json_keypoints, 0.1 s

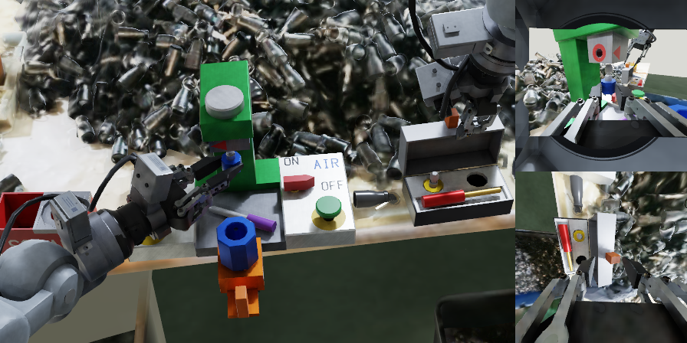R 736 -284 117, 35 6 -94, 94 3 35, 50. L 692 32 121, 55 -84 0, -84 -55 -1, 25. Camera -4 -1 850, 68 0 -73, -8 -99 -7
{"right": {"points": [694.0, -291.5, 229.2, 703.0, -285.0, 104.8, 768.3, -282.6, 129.1]}, "left": {"points": [625.9, 132.7, 120.5, 672.9, 20.0, 120.8, 710.3, 44.5, 121.2]}}

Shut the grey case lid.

{"right": {"points": [696.0, -290.0, 218.4, 704.3, -283.9, 93.8, 770.6, -281.3, 118.3]}, "left": {"points": [625.9, 132.7, 120.5, 683.2, 26.8, 120.9, 700.0, 37.7, 121.1]}}
